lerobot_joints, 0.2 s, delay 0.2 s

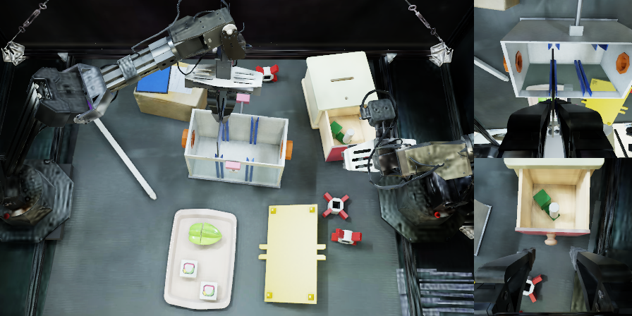R joints 4 -39 60 -29 69 97, 83 -314 125, 46 7 -89, 14 -99 0, 45. L joints 24 36 -47 -18 110 -66, 125 6 214, -33 4 -94, -11 -99 -1, 3. Camera -308 -24 1066, 37 0 -93, 0 -100 0
{"right_j1.pos": 4.2, "right_j2.pos": -38.9, "right_j3.pos": 59.6, "right_j4.pos": -28.6, "right_j5.pos": 69.4, "right_j6.pos": 97.3, "right_grip.pos": 72, "left_j1.pos": 23.6, "left_j2.pos": 36.3, "left_j3.pos": -47.2, "left_j4.pos": -18.3, "left_j5.pos": 109.6, "left_j6.pos": -66.4, "left_grip.pos": 4}

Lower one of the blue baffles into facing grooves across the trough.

{"right_j1.pos": 4.2, "right_j2.pos": -38.9, "right_j3.pos": 59.6, "right_j4.pos": -28.6, "right_j5.pos": 69.4, "right_j6.pos": 97.3, "right_grip.pos": 73, "left_j1.pos": 23.6, "left_j2.pos": 34.9, "left_j3.pos": -37.2, "left_j4.pos": -17.2, "left_j5.pos": 101.1, "left_j6.pos": -63.3, "left_grip.pos": 0}
